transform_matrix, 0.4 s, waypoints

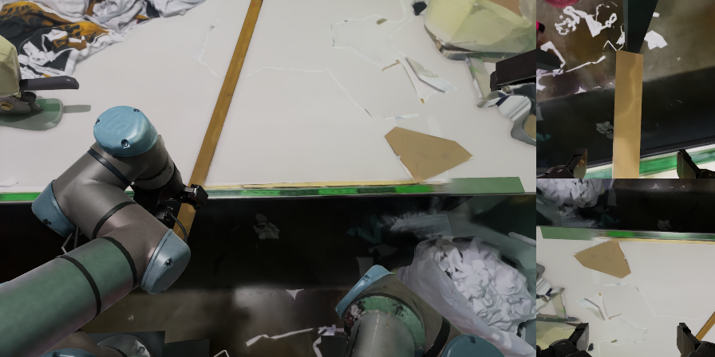R 371 -352 436, 49 0 -87, -2 100 -2, 88. L 345 196 79, 3 -2 -100, 22 97 -1, 88. Camera 76 10 778, 42 -3 -91, -3 -100 1
right matrix: -0.874 -0.018 0.486 0.371 -0.023 1.000 -0.005 -0.352 -0.486 -0.015 -0.874 0.436; gripper: 0.088
left matrix: -0.974 0.223 0.029 0.345 0.223 0.975 -0.015 0.196 -0.032 -0.008 -0.999 0.079; gripper: 0.088

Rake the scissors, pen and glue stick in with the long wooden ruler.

left matrix: -0.972 0.233 0.002 0.331 0.233 0.972 -0.006 0.192 -0.003 -0.005 -1.000 0.059
